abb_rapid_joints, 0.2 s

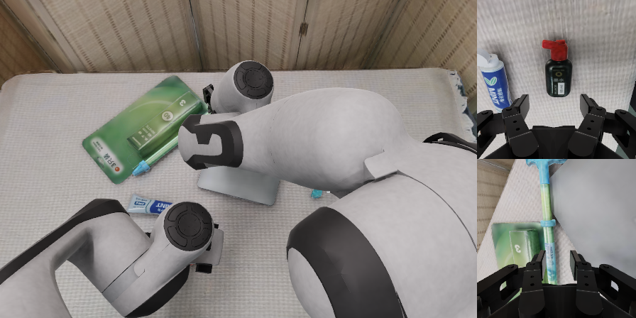R joints 15 29 12 -119 14 173 16, 614 52 108, 34 29 -90, -69 -58 -44, 31. L joints -1 -20 -33 -171 12 146 9, 270 150 100, 5 32 -95, -99 11 -1, 64. Camera 152 -39 863, 41 4 -91, 2 -100 -3
T_ROB_R: MoveAbsJ [15.1,28.6,11.6,-119.4,13.9,172.5,15.8], vmax, fine, tool0;
T_ROB_R: g_MoveTo 30.8;
T_ROB_L: MoveAbsJ [-1.0,-19.7,-32.7,-170.9,12.3,146.0,9.0], vmax, fine, tool0;
T_ROB_L: g_MoveTo 63.8;

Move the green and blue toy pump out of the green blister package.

T_ROB_R: MoveAbsJ [14.7,33.1,12.6,-115.6,13.5,173.9,14.0], vmax, fine, tool0;
T_ROB_R: g_MoveTo 30.9;
T_ROB_L: MoveAbsJ [1.5,-15.6,-35.6,-170.4,15.5,148.1,4.7], vmax, fine, tool0;
T_ROB_L: g_MoveTo 64.0;
